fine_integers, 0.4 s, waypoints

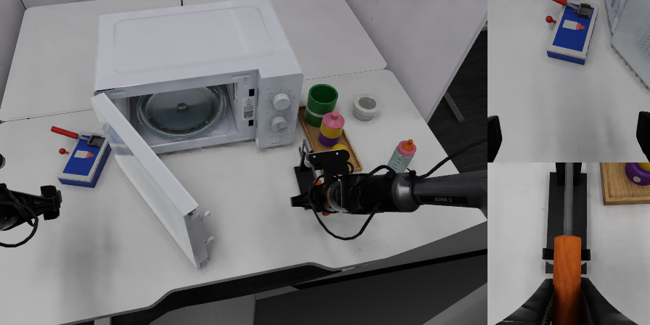R 250 -216 81, 50 -3 -87, -6 -100 0, 18. L 269 349 220, 66 -4 -75, -6 -100 0, 100. Camera -142 37 796, 58 -12 -80, -19 -98 0
24985,-21638,8060,30171,-866,8019,1794,26929,34890,21966,29206,-821,11036,9959

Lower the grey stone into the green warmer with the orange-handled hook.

24989,-21609,7034,30183,-853,8018,0,26949,34911,21974,29219,-835,11032,9980
